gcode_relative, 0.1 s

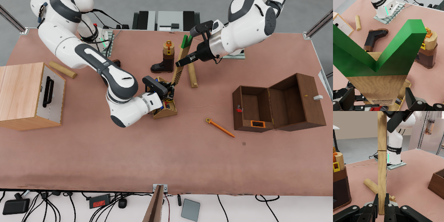R 454 56 254, -69 63 -36, 65 76 8, 13. L 398 99 368, -20 -62 -76, -67 65 -36, 84. Camera 836 32 936, -32 -1 -95, -2 100 0

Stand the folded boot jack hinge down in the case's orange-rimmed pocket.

T1 G91 G1 X0.0 Y0.0 Z0.0 A0.0 B0.0 C0.0 S0.0
T2 G91 G1 X-3.3 Y1.2 Z8.5 A2.7 B-2.5 C1.6 S83.5
